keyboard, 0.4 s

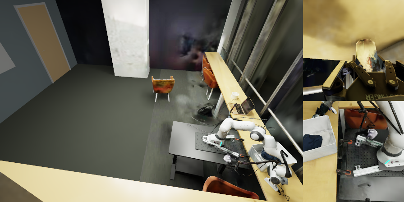R 1445 1700 714, 68 64 35, -43 -3 90, 62. Camera 1734, 0 63 78, 100 0 0

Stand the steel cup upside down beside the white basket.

> f1 x40
